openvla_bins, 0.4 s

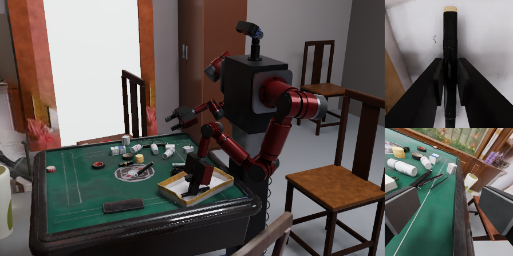R -129 -24 2271, -88 45 -16, -43 -58 69, 78. L 2 273 1667, -22 95 21, -50 -30 81, 15. Camera 850, 0 -94 -34

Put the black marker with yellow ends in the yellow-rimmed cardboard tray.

116 129 121 128 128 128 142 128 127 128 128 128 128 98
